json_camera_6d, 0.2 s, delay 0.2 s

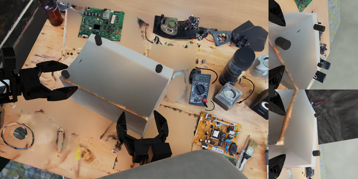R 14 62 822, -15 -79 60, 98 -2 22, 92. L -191 -42 852, 86 -18 48, 45 70 -55, 92. Camera 975, 0 -36 -93
{"right": {"position": [0.014, 0.062, 0.822], "rotation": [0.161, -0.616, -0.771, 0.975, -0.020, 0.220], "gripper": 0.092}, "left": {"position": [-0.191, -0.042, 0.852], "rotation": [0.237, -0.689, -0.684, 0.452, 0.702, -0.550], "gripper": 0.092}}

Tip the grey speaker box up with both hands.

{"right": {"position": [0.007, 0.079, 0.810], "rotation": [0.135, -0.630, -0.765, 0.952, -0.132, 0.277], "gripper": 0.092}, "left": {"position": [-0.184, 0.004, 0.837], "rotation": [0.180, -0.700, -0.691, 0.503, 0.669, -0.547], "gripper": 0.092}}
